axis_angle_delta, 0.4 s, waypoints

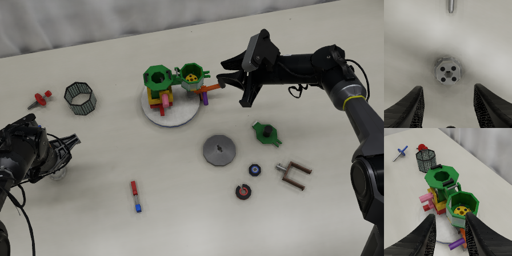R 471 -127 209, 38 79 -49, 90 -43 1, 27. L 360 282 75, 15 9 -98, 49 -87 0, 48. Camera -6 9 986, 42 -5 -91, -13 -99 0

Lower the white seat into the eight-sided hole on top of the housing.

right position: 0.0 0.0 0.0; gripper: 2.8
left position: 0.7 0.3 -5.1; rotation: -0.42 0.43 0.80 1.3; gripper: 4.8
